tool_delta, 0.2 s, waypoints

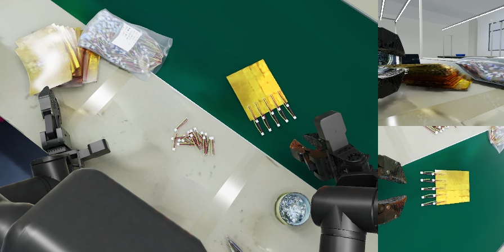R 277 1057 185, -21 87 45, 91 0 42, 23. L -374 1109 326, -26 9 96, 2 100 -8, 25. Camera 1164, 0 98 21, 100 0 0

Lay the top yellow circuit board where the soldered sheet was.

R500500500500500500501 L499500500500500500475
